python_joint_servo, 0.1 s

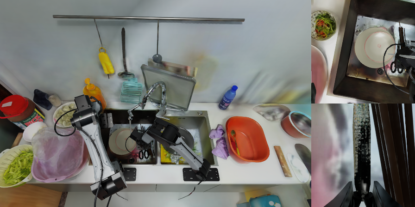R joints 59 144 71 -7 6 51, 228 110 18, 18 11 -98, 13 -99 -9, 23. L joints 26 60 77 -83 6 13, 190 305 449, 39 8 -92, 21 -98 0, 98. Camera -185 41 1178, 56 -2 -83, 0 -100 2
right.servo_j([1.022, 2.512, 1.248, -0.120, 0.099, 0.895])
right.gripper.move(0.023)
left.servo_j([0.453, 1.055, 1.345, -1.456, 0.099, 0.223])
left.gripper.move(0.098)

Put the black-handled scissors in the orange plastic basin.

right.servo_j([1.028, 2.349, 1.222, -0.201, 0.099, 0.901])
right.gripper.move(0.000)
